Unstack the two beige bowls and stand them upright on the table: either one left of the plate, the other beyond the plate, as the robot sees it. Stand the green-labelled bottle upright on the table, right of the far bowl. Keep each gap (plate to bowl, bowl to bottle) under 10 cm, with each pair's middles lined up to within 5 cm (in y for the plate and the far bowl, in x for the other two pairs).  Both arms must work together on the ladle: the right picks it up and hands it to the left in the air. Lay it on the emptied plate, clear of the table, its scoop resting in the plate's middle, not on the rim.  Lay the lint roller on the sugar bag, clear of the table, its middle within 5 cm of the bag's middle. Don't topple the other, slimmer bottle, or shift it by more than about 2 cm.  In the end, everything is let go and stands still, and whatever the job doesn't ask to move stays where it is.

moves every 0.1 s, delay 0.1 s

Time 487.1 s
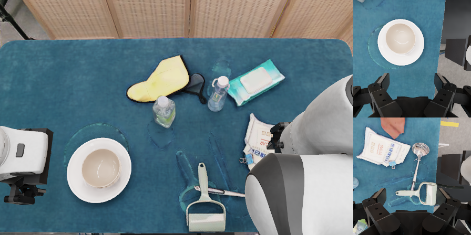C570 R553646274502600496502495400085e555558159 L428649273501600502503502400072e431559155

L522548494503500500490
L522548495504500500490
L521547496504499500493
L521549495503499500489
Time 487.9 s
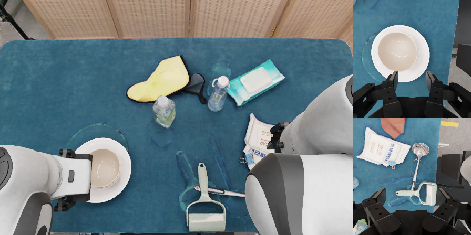C570 R553646274502600496502495400085e555558159 L438674272500599510502510401047e431557161

L514528497501499500492
L514527497501499500494
L513526496
L512524496500499500500
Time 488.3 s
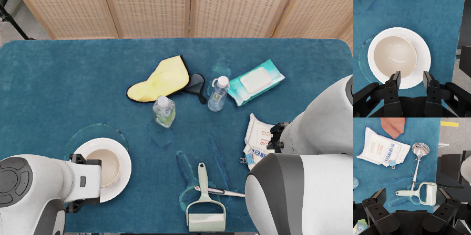C570 R553646274502600496502495400085e555558159 L440680271499599512502512401039e431555166

L510519496
L509517496
L509515496500499499500
L509515496
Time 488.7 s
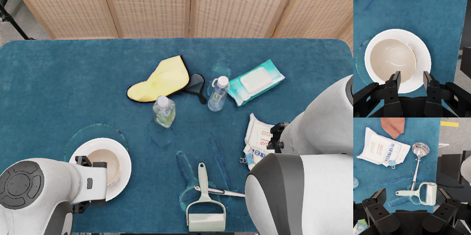C570 R553646274502600496502495400085e555558159 L442684271499599513502513401039e432554171

L509516496501499499500
L509516495e528499512
L506514495e527500509
L500511496
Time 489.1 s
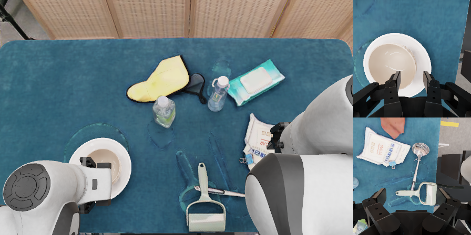C570 R553646274502600496502495400085e555558159 L445687271500599513503513401039e434553173

L496508497
L495506498e501499506
L496505498e497498506
L497505498e495498506
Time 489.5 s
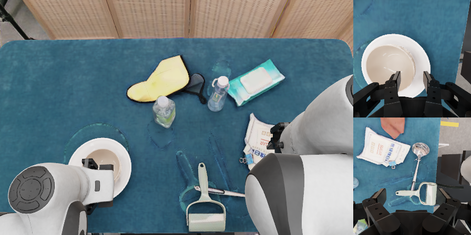C570 R553646274502600496502495400085e555558159 L445688271500599513503513401039e440554174

L498505498e494498506
L499504498e493498506
L500503498
hold
